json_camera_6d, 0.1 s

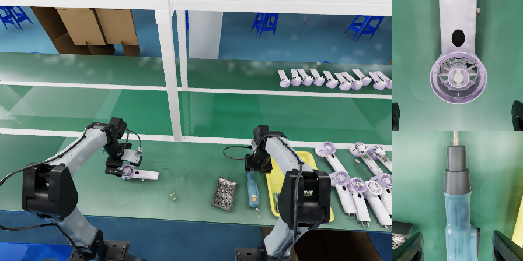R 260 184 825, -1 63 77, 99 9 -6, 59. L -326 153 819, -2 62 78, -6 78 -62, 98. Camera 832, 1 -63 -78
{"right": {"position": [0.260, 0.184, 0.825], "rotation": [0.107, -0.769, 0.630, 0.994, 0.091, -0.057], "gripper": 0.059}, "left": {"position": [-0.326, 0.153, 0.819], "rotation": [0.998, 0.062, -0.020, -0.061, 0.779, -0.625], "gripper": 0.098}}

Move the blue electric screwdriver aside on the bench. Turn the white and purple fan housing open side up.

{"right": {"position": [0.260, 0.184, 0.825], "rotation": [0.106, -0.770, 0.629, 0.994, 0.091, -0.057], "gripper": 0.058}, "left": {"position": [-0.325, 0.155, 0.820], "rotation": [0.998, 0.060, -0.026, -0.063, 0.773, -0.631], "gripper": 0.098}}
